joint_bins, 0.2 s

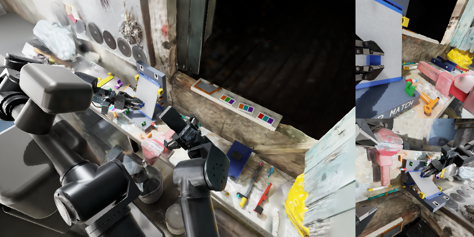R joints 21 -66 -30 -149 -34 36 53, 334 -180 244, 32 73 -60, 92 -11 36, 107. L joints -32 77 -69 -120 -14 -7 6, 410 143 95, 58 -77 -27, -42 1 -91, 20. Camera 12 -461 824, 48 41 -77, 65 -76 0

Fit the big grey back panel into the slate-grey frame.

128 128 128 128 128 128 128 255 127 127 128 130 128 127 127 10
